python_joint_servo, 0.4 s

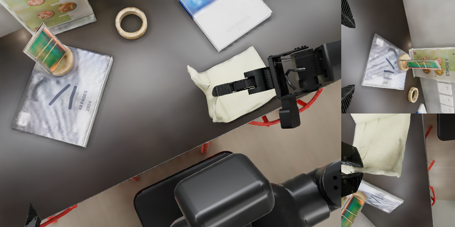R joints -89 -97 88 -138 16 -36 35, 305 -145 196, 25 65 -72, 3 74 67, 9. L joints 23 26 72 -152 -3 76 -96, 271 436 227, 75 -33 -57, -40 -92 1, 95. Camera 160 58 1159, 15 -7 -99, -42 -91 0
right.servo_j([-1.561, -1.692, 1.533, -2.415, 0.287, -0.628, 0.615])
right.gripper.move(0.009)
left.servo_j([0.401, 0.457, 1.252, -2.646, -0.054, 1.324, -1.670])
left.gripper.move(0.095)

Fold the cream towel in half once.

right.servo_j([-1.446, -1.877, 1.503, -2.015, 0.583, -1.077, -0.041])
right.gripper.move(0.000)
